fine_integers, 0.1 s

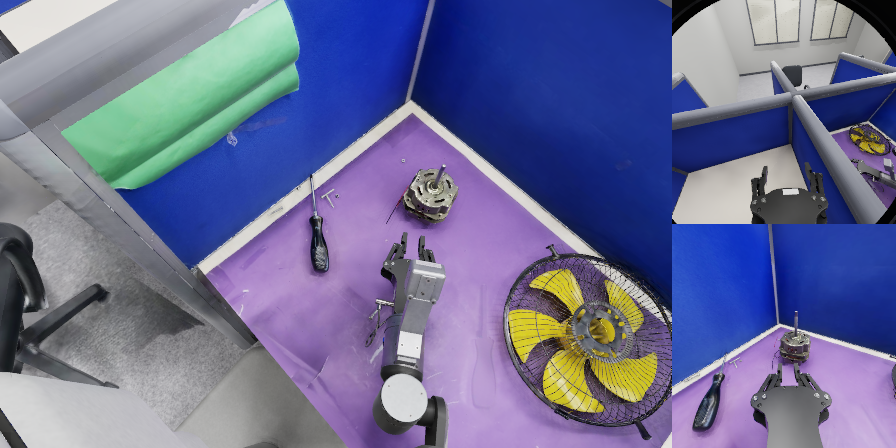R 474 20 75, 84 50 -23, 50 -86 -6, 20. L 470 444 530, 77 -27 -58, -34 -94 -3, 70. Camera 189 -52 748, 31 26 -92, 66 -76 1
47396,2017,7450,-21462,-5245,-16740,2032,47034,44378,53000,26297,-4850,13697,7040

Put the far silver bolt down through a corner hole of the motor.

44497,1529,6764,-22836,-4601,-16158,2166,47034,44378,53000,26297,-4850,13697,7040
